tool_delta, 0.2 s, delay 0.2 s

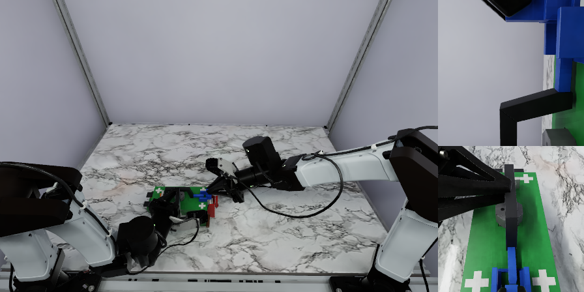R -17 504 395, -88 47 1, 1 0 100, 7. L -117 503 385, 24 0 97, -1 100 0, 9. Camera 643, 1 65 76, 100 -1 0

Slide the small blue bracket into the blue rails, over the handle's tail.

R495499505501499500493 L500500500500500500491
